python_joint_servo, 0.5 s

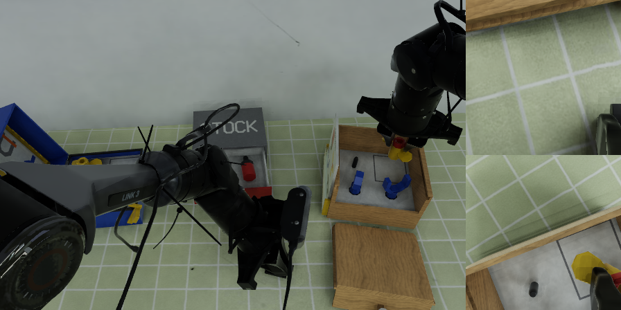R joints 17 119 -98 -17 60 56, 468 -218 112, 28 -18 -94, -54 -84 0, 19. L joints -32 121 -77 -41 48 103, 299 -14 24, -14 -48 -87, -96 28 0, 10. Camera 24 42 581, 67 2 -74, -1 -100 -4
right.servo_j([0.304, 2.081, -1.714, -0.289, 1.053, 0.973])
right.gripper.move(0.019)
left.servo_j([-0.551, 2.114, -1.336, -0.723, 0.834, 1.789])
left.gripper.move(0.010)

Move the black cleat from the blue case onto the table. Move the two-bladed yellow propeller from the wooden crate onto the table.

right.gripper.move(0.015)
left.servo_j([-0.526, 2.067, -1.334, -0.695, 0.875, 1.755])
left.gripper.move(0.025)
